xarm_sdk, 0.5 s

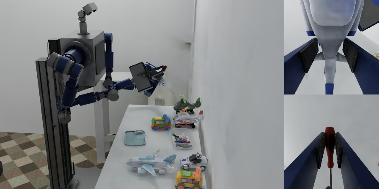R 455 -51 392, 91 19 36, 40 -43 -81, 17. L 424 107 286, 28 -77 57, -42 -64 -65, 45. Camera 524 -1775 868, -10 93 -34, 99 11 0
right.set_servo_cartesian([454.8, -50.7, 391.7, -66.3, -28.0, -89.8])
right.set_gripper_position(167)
left.set_servo_cartesian([424.4, 106.9, 286.4, -48.5, -30.1, 176.4])
left.set_gripper_position(441)

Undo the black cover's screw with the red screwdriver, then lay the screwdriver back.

right.set_servo_cartesian([460.2, -34.1, 383.0, -66.2, -27.9, -90.0])
right.set_gripper_position(0)
left.set_servo_cartesian([424.5, 106.7, 286.2, -48.5, -30.1, 176.4])
left.set_gripper_position(0)
